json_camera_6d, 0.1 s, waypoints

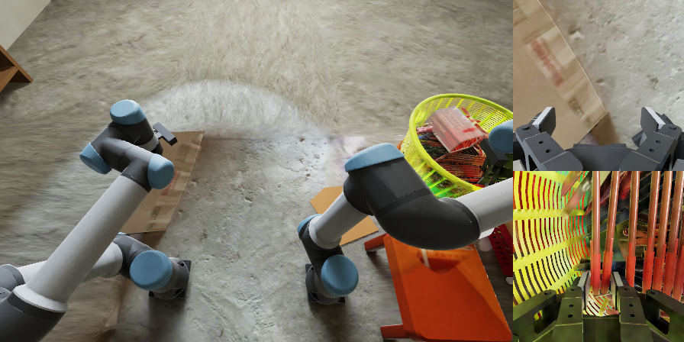R 754 45 809, 5 67 74, 14 -74 66, 23. L -337 -4 884, 0 52 85, 73 58 -36, 85. Camera 1077, 0 -51 -86
{"right": {"position": [0.754, 0.045, 0.809], "rotation": [-0.989, -0.072, 0.127, 0.138, -0.741, 0.657], "gripper": 0.023}, "left": {"position": [-0.337, -0.004, 0.884], "rotation": [0.685, -0.623, 0.378, 0.729, 0.584, -0.357], "gripper": 0.085}}

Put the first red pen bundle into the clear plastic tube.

{"right": {"position": [0.753, 0.046, 0.809], "rotation": [-0.989, -0.074, 0.127, 0.140, -0.742, 0.656], "gripper": 0.000}, "left": {"position": [-0.337, -0.004, 0.884], "rotation": [0.685, -0.623, 0.379, 0.729, 0.584, -0.357], "gripper": 0.085}}
